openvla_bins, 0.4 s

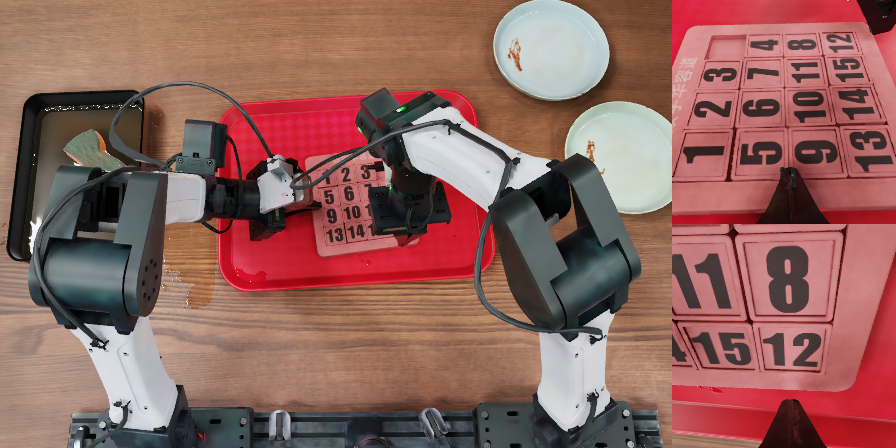R 94 18 913, -1 56 83, 99 -10 7, 0. L -37 -26 942, 86 6 51, 11 95 -30, 0. Camera 918, -1 -30 -95

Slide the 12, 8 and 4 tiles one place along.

127 128 128 128 128 127 0 128 128 128 128 128 128 0
